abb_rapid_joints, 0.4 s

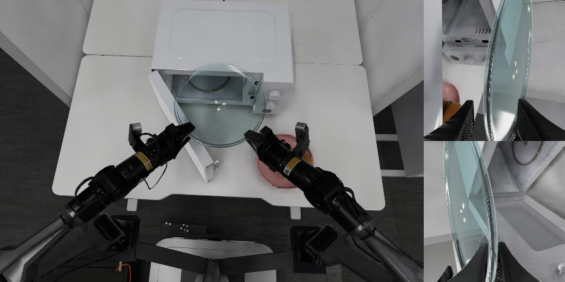R joints 41 58 -47 5 18 83, 252 -80 332, 64 64 -42, -30 -30 -91, 8. L joints -44 58 -44 0 13 -87, 253 83 340, 68 -63 -38, 25 -29 92, 39. Camera 14 4 1000, 31 2 -95, 5 -100 -1
T_ROB_R: MoveAbsJ [41.1,57.6,-46.7,4.8,18.2,83.5], vmax, fine, tool0;
T_ROB_R: g_MoveTo 7.5;
T_ROB_L: MoveAbsJ [-43.7,58.0,-44.3,0.4,12.9,-86.7], vmax, fine, tool0;
T_ROB_L: g_MoveTo 38.9;

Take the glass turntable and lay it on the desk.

T_ROB_R: MoveAbsJ [41.1,57.6,-46.7,4.8,18.2,83.6], vmax, fine, tool0;
T_ROB_R: g_MoveTo 0.0;
T_ROB_L: MoveAbsJ [-43.9,60.0,-43.0,1.6,9.8,-88.0], vmax, fine, tool0;
T_ROB_L: g_MoveTo 40.0;
